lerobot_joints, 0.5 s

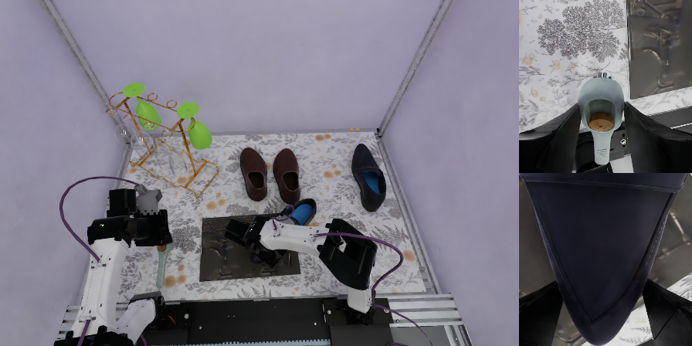R joints 62 108 72 -56 25 107, 194 -28 45, 36 -23 -90, -68 -73 -8, 76. L joints 7 59 54 -62 17 5, 199 285 157, 42 -22 -88, -7 -98 21, 43. Camera -123 -7 973, 56 -1 -83, -2 -100 0
{"right_j1.pos": 61.9, "right_j2.pos": 108.3, "right_j3.pos": 72.3, "right_j4.pos": -56.3, "right_j5.pos": 24.6, "right_j6.pos": 106.9, "right_grip.pos": 84, "left_j1.pos": 7.1, "left_j2.pos": 59.2, "left_j3.pos": 54.5, "left_j4.pos": -61.8, "left_j5.pos": 16.7, "left_j6.pos": 5.4, "left_grip.pos": 47}

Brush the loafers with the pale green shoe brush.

{"right_j1.pos": 62.0, "right_j2.pos": 108.3, "right_j3.pos": 71.6, "right_j4.pos": -59.4, "right_j5.pos": 25.8, "right_j6.pos": 108.0, "right_grip.pos": 41, "left_j1.pos": 7.1, "left_j2.pos": 59.2, "left_j3.pos": 54.5, "left_j4.pos": -61.8, "left_j5.pos": 16.7, "left_j6.pos": 5.4, "left_grip.pos": 0}
